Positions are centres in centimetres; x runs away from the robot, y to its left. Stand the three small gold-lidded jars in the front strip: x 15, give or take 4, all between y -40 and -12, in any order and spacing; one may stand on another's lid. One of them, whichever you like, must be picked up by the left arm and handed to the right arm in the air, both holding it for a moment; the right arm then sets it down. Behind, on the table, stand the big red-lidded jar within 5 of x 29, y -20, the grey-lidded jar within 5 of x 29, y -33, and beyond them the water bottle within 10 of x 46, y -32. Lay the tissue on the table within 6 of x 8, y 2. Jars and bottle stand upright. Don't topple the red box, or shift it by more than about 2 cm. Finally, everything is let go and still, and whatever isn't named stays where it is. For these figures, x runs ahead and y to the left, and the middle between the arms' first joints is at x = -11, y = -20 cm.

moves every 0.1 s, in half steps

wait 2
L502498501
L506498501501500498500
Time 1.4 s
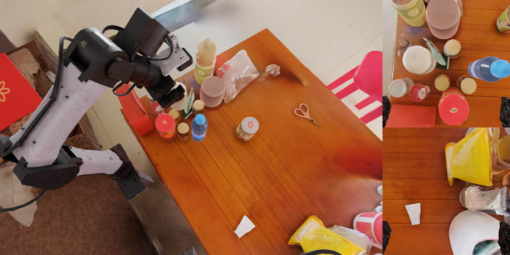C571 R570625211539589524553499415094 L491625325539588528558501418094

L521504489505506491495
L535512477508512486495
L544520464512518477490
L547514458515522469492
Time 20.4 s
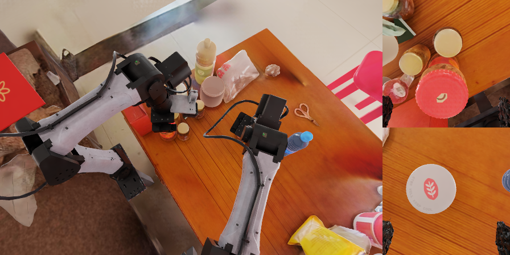C571 R555660303523590537584501446090 L487654312514599499502499400091

R501518540 L453516499503504511500
R501512533 L462510497504504509500
R501510529 L468508499505504508500
R501510524 L473512498503502507500
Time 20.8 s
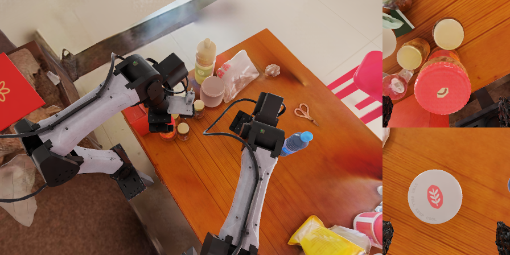C571 R555662306522590537585501447090 L484656312512599499501499400091

R501514524 L473516498503502507500
R502520523502500497500 L475516499503502507500
R501528522 L477514502504502505500
R498530518 L479510503507502504500
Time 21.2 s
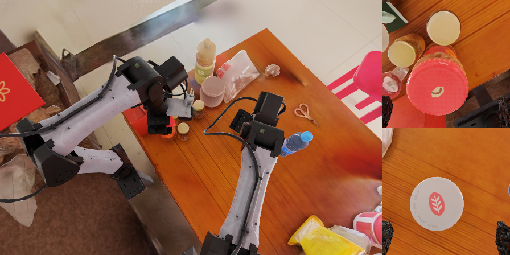C571 R556662307523589539585501447090 L483658311509600497501497400091

R498528515 L481506505507502504500
R497524512 L482504503507502504500
R496524510 L482502503505502503500
R497524508 L482502503505502503500
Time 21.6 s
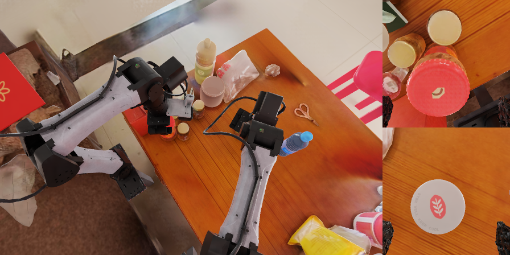C571 R556663308523589540585501447090 L483659311510599497501497400091

R497524508 L482502503505502503500
R499522506 L485500502505500503500
R499516502 L489500503
R503506499 L494500501
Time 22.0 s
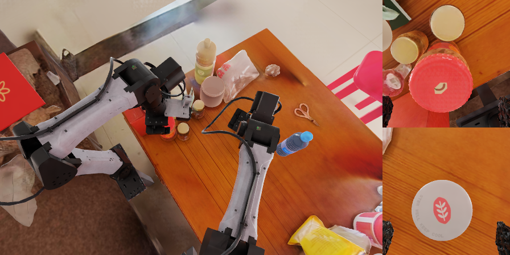C571 R555666309523589538585500448090 L481659312509600500501500400091

hold
R503496499
hold
hold
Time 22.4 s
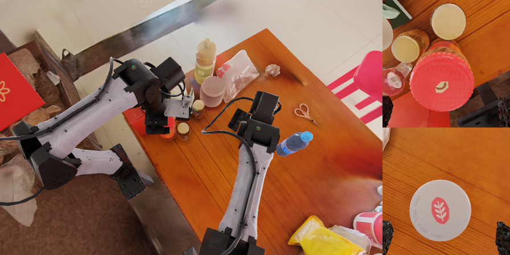C571 R555666309524589538585500447090 L481659312509600500501500400091

L507526504501500498500
L514550511502500497500
R505524510 L517564515
R510552522504498498500 L522560518503500495500
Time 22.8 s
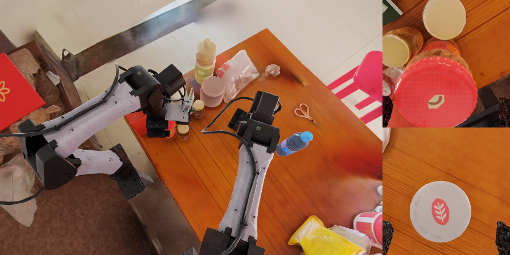C571 R556667310524589539585500447090 L480666311507600498501498400091

R508554521 L521538520506500494500
R507570519 L520530517505500496500
R507568519500498500500 L517530515
R506560518 L511528509500500500500
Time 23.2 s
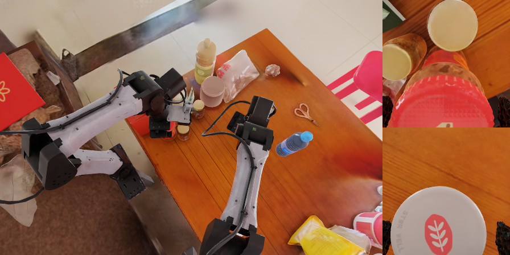C571 R556677311524589538585500447090 L482671313509600500501500400091

R505556515 L509526505
R504542509 L510516506497500501463
R503528507500498500500 L509512505497500501463
R501514506500498500460 L507510504497500501479
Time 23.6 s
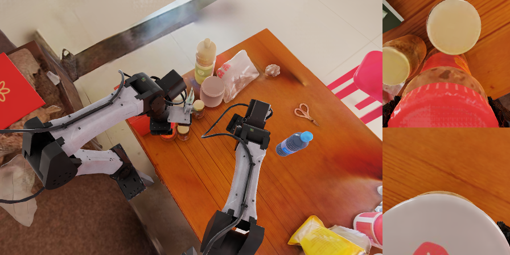C571 R557683312524589538585500447080 L482672313509600500501500400069

R500508504500498500460 L507510504499500502485
R501506503500498500478 L507510504499500502485
R501506503500498500485 L507510504499500502485
R501506503500498500485 L507510504
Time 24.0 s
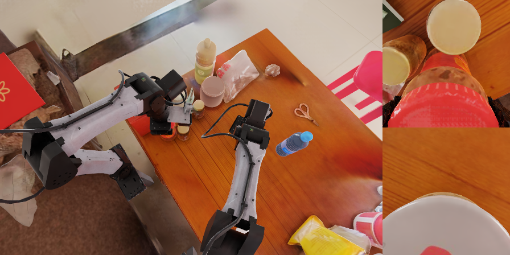C571 R557684313524589538585500447064 L482672313509600500501500400069

R501504503500498500485 L507510504
R501504503 L507510504
R501504503 L507510504
R499504502 L507510504
R499504502 L507510504
R499504502 L507510504
R500504500 L512480507502500497490
R500504500 L515450509504500493490
R500504500 L517448511505500491490
R501474503503500499490 L513442501507500493490
R502444504506500499490 L505446489504500493490
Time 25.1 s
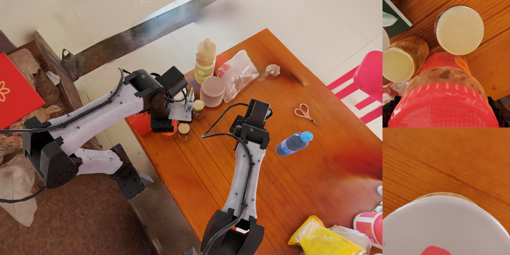C571 R557684313524589538585500447064 L483670314510599502501502400069

R502436504508500498490 L501452484
R504406509512500496490 L498448468503500495490
R506378513519500493490 L498444454504500493490
R508366517521500492490 L497442451504498493490
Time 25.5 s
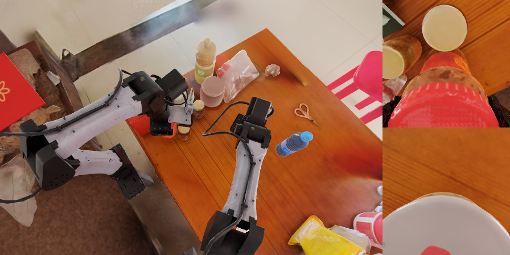C571 R557680314524589539585500447064 L483667310510599501498502400069

R511372502520500494490 L500444443503496492490
R513380482518500494490 L504448437501492494490
R517384457515502495490 L519450432503492492490
R522376441516502493490 L528450432501492491490
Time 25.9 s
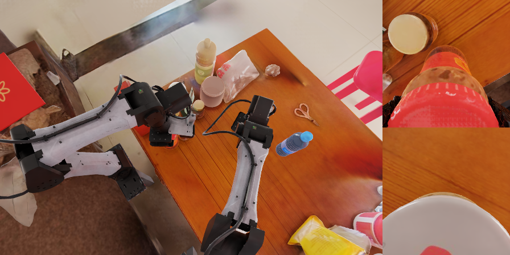C571 R558678312524589539585499448064 L485664300510599501495501400069

R529370426518506494490 L543452446501488491490
R525370448521504492490 L533454469502486489490
R523374451523504493490 L543458477501486491490
R523388448521504492490 L552466481501488494490
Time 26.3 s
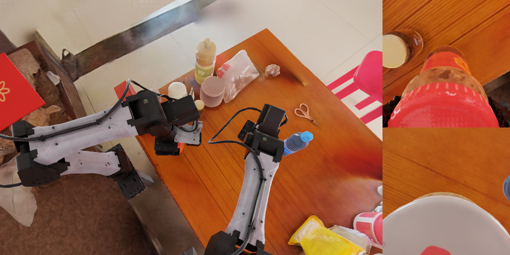C571 R562674303526589537583498445064 L490662294512599501497501400069

R525398438521506492490 L568468478501490494490
R534400434522508490490 L576466479501492491490
R539398437525508490490 L581464487500490488490
R539398442526508488490 L585464492500492488490
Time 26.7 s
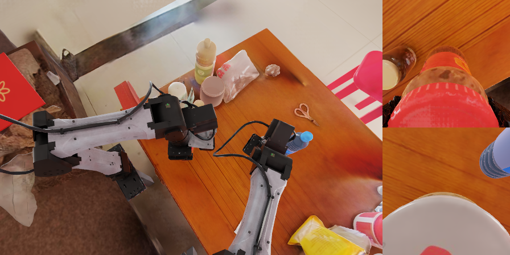C571 R566674290527591533581498441064 L500661291509600499498500400069

R536404442526508488490 L587466493503492488490
R533412443526506488490 L589468494503494488490
R533418443525506490490 L590470495503494488490
R533422443523506489490 L591470498502494485490
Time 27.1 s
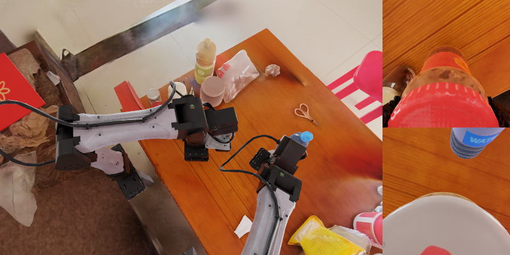C571 R570675278528591531578498437064 L511661290508600499499499400069

R535424444523506489490 L591470498502494485490
R534426446525506487490 L590470499502496485490
R534430446523504486490 L593470499503496488490
R530434455523502486490 L591472498503496488490
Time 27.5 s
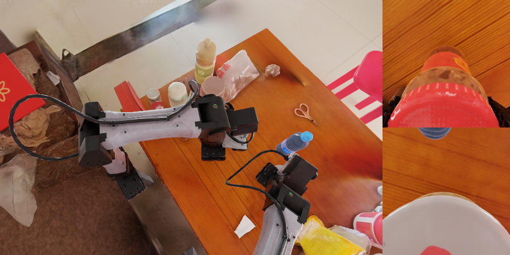C571 R574677267529591530574498433064 L523661290510600499499499400069

R528438463523500486490 L586474497502496489490
R520438482523498486490 L580478496501496491490
R515438495521498485490 L579478497501496491490
R511440509521496485490 L578480496503496492490
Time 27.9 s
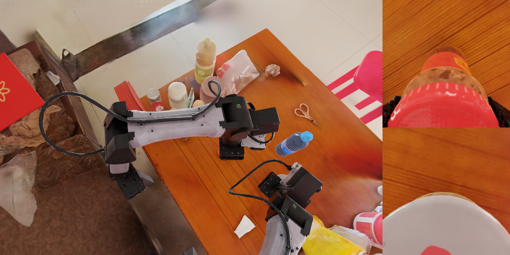C571 R576681261529591529574498433064 L536662291512599500499500400069

R510444514523496486490 L574484494501496494490
R509448512522498488490 L565488493
R509454512519498488490 L558490494
R502466504514500492490 L544494494
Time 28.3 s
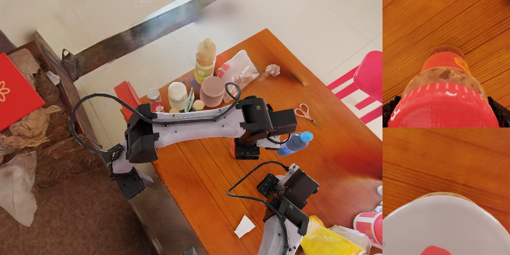C571 R576683261529591530575498433064 L547665292513599500500500400069

R498478496508500498490 L535494493
R498476496508500498490 L521488492
R496474495507500500490 L517488492
R494474494507500500490 L512490491501498494490
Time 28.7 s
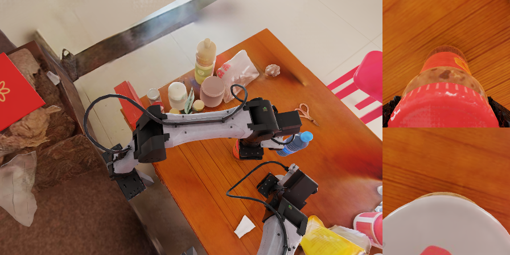C571 R576684261530590531575498433064 L550668292512599500500500400069

R494474494507500500490 L511494490501498494490
R494474494507500500490 L508504491
R494474494507500500490 L504510490501498498490
R494474494 L506508490501498498490
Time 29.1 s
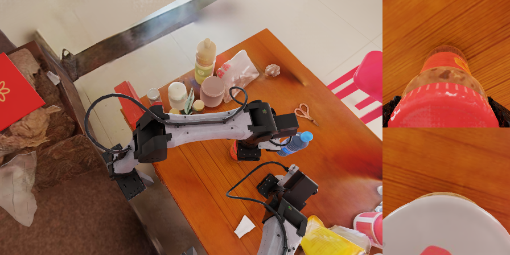C571 R576684261529590531575499433064 L548671292509600499500499400069

R494474494 L510500492
R497476498 L510502492501498498490
R502476501 L508506491
R504480505 L506506490500498500490
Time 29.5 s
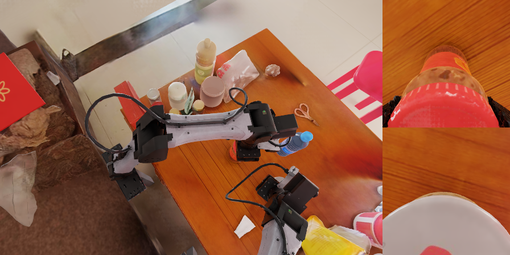C571 R575682260529590532575500433064 L548672292508600499500499400069

R504486505 L505510491501498503490
R505490503 L505510491
R505494503 L505510491
R505494503 L505510491
R504494505 L505510491
R504494505 L505510491
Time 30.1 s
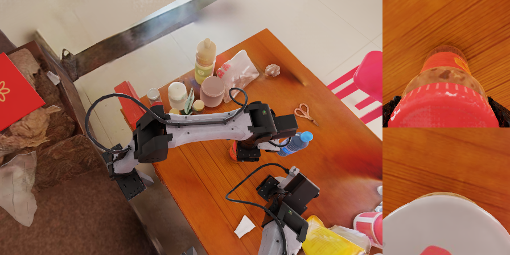C571 R575681260529590533575500433064 L548672291508600500500500400069

R504494505 L505510491
R504494505 L504510493
R504494505 L503510495
R504494505 L503510495
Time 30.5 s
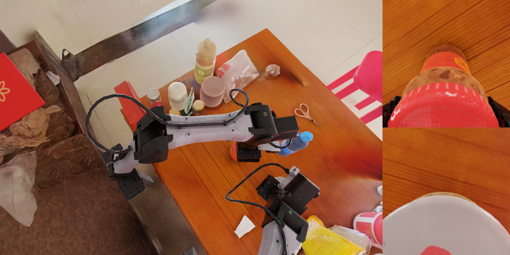C571 R575681260529590533575500433064 L548672291508600501501501400069

R504494505 L503510495
R504494505 L503508495
R504494505 L500508496
R503496502 L500508496
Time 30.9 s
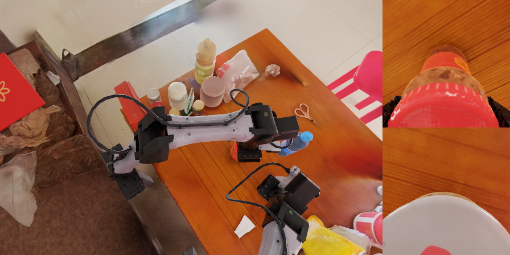C571 R575681260529590533575500433064 L549672291508600501501501400069

L499508497
L499508497
L499508497
L499508497499500502526
L499508497499500502526
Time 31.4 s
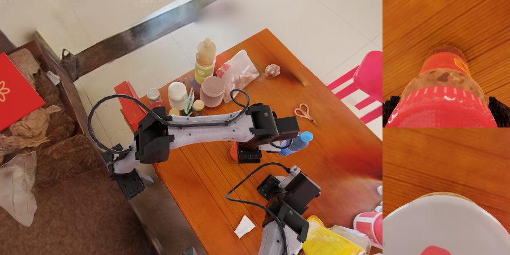C571 R575681260529590533575500433064 L549674291507600500501500400083

L499506497499500502520
L500488500
L499478502
L499480502
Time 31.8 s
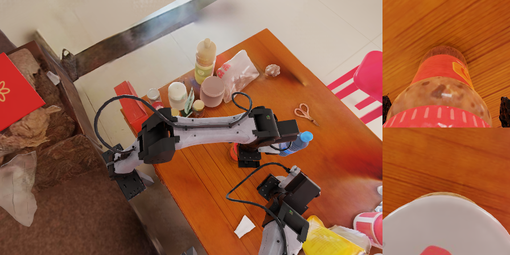C571 R575681260529590533575500433064 L549676290505600500501500400093

R500502500500500500523 L499480502
R500502500500500500523 L499480502
R500502500500500500518 L499480502
R498510496 L499482502
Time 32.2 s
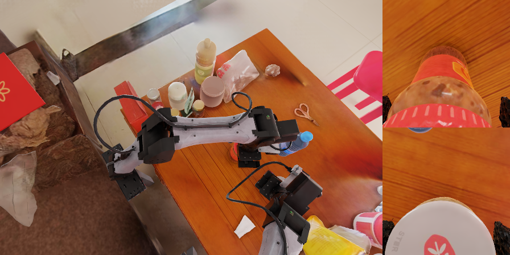C571 R576678261531588535575500433086 L549676290505600500501500400093

R494516494495500504500 L499484502
R494516494495500504500 L498490499
R494516494495500504500 L492476497
R494516494495500504500 L486458496499500506500
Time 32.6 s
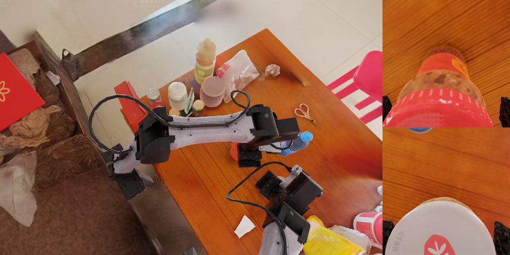C571 R576678261531588535575500433086 L549673291508600501501500400093

R489496488494500506500 L494444499498500503500
R483474482493500507500 L498434499500500500500
R477446484499494506500 L481458500498502503500
R475418487505488503500 L461480502496506510500
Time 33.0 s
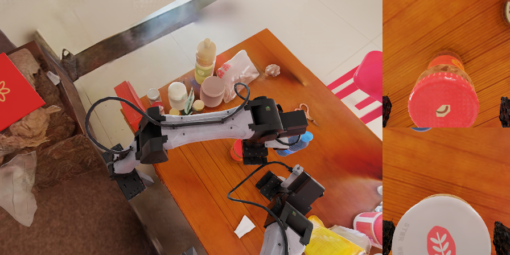C571 R575675261530589535575501434086 L551663291514599501501501400093

R474420489508486503500 L458488502496506510500
R459428491515476502500 L446480507496510502500
R442444495517466503500 L436476512496514500500
R423462495521458504500 L429480520494520494500
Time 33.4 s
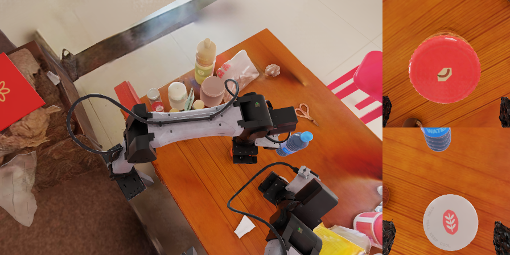C571 R572661261529584546581504442086 L541660292511599500498500400093

R411482496523452505500 L439482523496522488500
R408502500523450505500 L446494523496526483495
R417504512527450502500 L453502523495528481495
R425504519531448500500 L457508523495530481495
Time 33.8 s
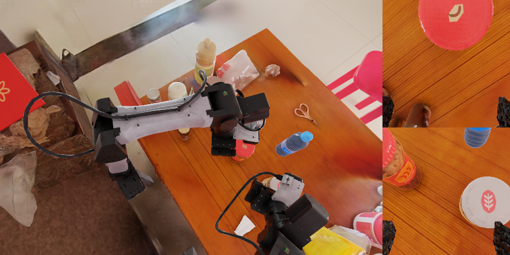C571 R560661259516579559591511461086 L529658295516599496491498400089

R428504521534448498500 L459508524494532480500
R430506522535448496500 L460508522495532478500
R430508522536448494500 L459508521495534478500
R433510524538448495500 L457508520495534478495
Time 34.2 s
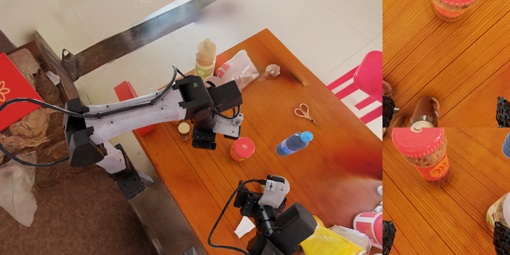C571 R550664261502571571598514483086 L518659300523597492480497402087

R433510524539448494500 L459508521495536478495
R434512523539446494500 L457512520494534480495
R432512522539446494500 L455512519495536481500
R431512521539446494500 L455514519495534481500
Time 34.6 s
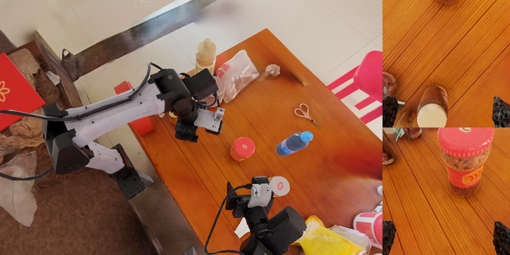C571 R542667263487559580599513507086 L508661304530595487470496405082

R430520518538446495500 L455514519495534481500
R426530517536446499500 L455518519495532481500
R422538515533446499500 L455520519495532481500
R437526510526460500500 L474514508498528485500
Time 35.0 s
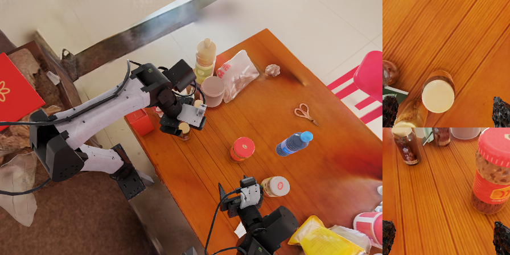C571 R535671265471548583596508528086 L499664309534592483462498407082

R434522511526462500500 L486514503498524487495
R437518510523464500500 L494516501498522487495
R436528508520466503500 L493520503497518489500
R448524501514474504500 L497514505496514491500
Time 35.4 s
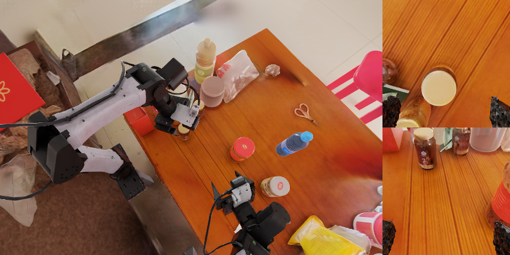C571 R530673267462541583591502541086 L496666310536591482456499410077

R453522497510478506500 L504512500497512493500
R455520496507480507500 L507512497497510493500
R454526495505480508500 L505516496496506495500
R451530491502482508500 L505516496495506497500
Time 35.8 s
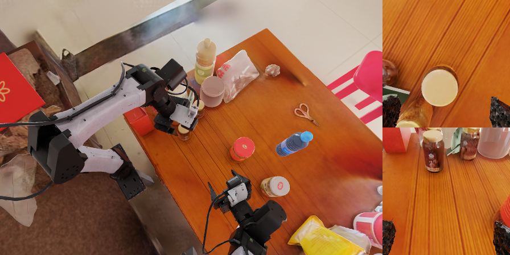C571 R527674268458538583589499546086 L496668311537591481454500411077

R454528490502482508500 L507512497495506497500
R454528490501484510500 L507512497495506497500
R456528491501484510500 L505514496495504497500
R460526489499486509500 L503514495494504499500
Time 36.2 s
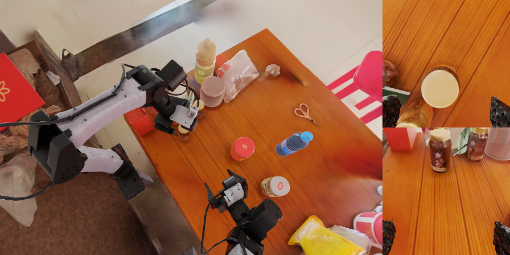C571 R525676268456537582587498549086 L496668311537591482453501412077

R464520490498488511500 L505510496494504499500
R470518488499488509500 L507508497495504497500
R470518488498490511500 L507506497495504497500
R470518488498490511500 L505506496495504497500
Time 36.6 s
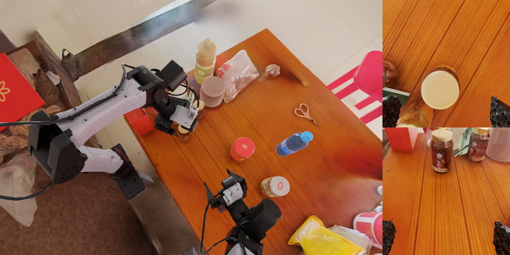C571 R524676268455536581587497549086 L496669311537591481453501412077

R470518488496490510500 L502506497494504499500
R474516489496492510500 L502508497494504499500
R484510492499494506500 L501508498
R491506495 L501508498
